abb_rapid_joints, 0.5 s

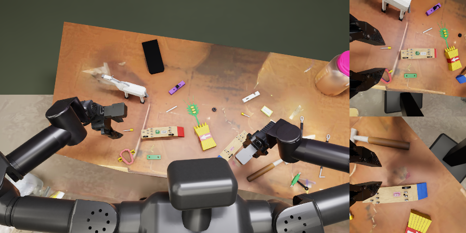R joints -108 -75 142 -133 14 20 58, 277 -286 83, 0 -1 -100, 77 63 0, 35. L joints -95 84 -106 -128 27 36 -56, 352 270 180, 2 -34 -94, -100 -3 -1, 54. Camera 13 58 1315, 32 -1 -95, -1 -100 1
T_ROB_R: MoveAbsJ [-107.8,-75.5,142.2,-133.5,14.3,20.5,57.7], vmax, fine, tool0;
T_ROB_R: g_MoveTo 35.2;
T_ROB_L: MoveAbsJ [-95.1,84.0,-105.6,-127.6,27.0,36.2,-55.6], vmax, fine, tool0;
T_ROB_L: g_MoveTo 53.7;

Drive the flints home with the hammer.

T_ROB_R: MoveAbsJ [-109.3,-81.6,143.8,-132.0,17.5,16.3,59.1], vmax, fine, tool0;
T_ROB_R: g_MoveTo 35.7;
T_ROB_L: g_MoveTo 54.6;
